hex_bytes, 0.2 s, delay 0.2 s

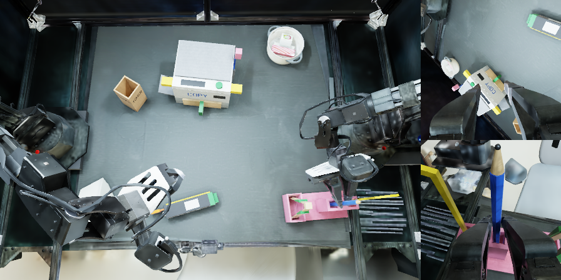R 334 758 34, 27 41 -87, -96 2 -29, 10. L -69 581 69, 54 79 31, -64 61 -45, 29. Camera 906, 0 97 25, 100 0 0

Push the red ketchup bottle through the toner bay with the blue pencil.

8F9802790800800800FFF80080080080080080084B
